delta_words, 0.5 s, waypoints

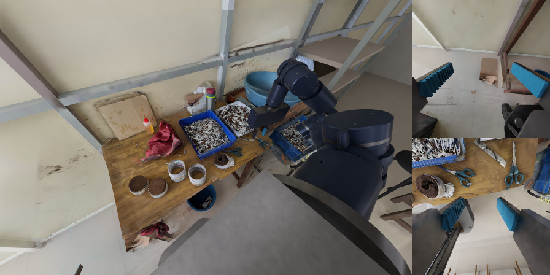R 262 482 438, 0 100 -1, 94 1 35, 50. L -543 764 -78, -44 69 57, 78 -1 62, 92. Base. Head -38 50. Camera 656, 1 76 65, 100 -1 0

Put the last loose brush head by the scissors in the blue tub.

R right 22 up 16 near 11 tipaway 0 open 1 L right 0 B500500498
